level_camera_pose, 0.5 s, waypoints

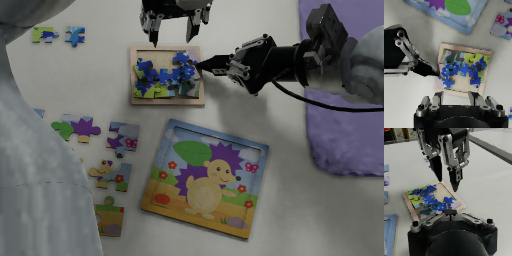R 105 838 629, -75 57 34, 41 0 91, 0. L 57 808 649, 1 99 13, -97 4 -24, 48. Camera 851, 9 85 52, 99 -11 0
R526710407425557534541500591000 L514702412501599513403504476048

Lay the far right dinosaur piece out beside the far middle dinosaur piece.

R526710407425557534542501591000 L520705411502599512403505475048
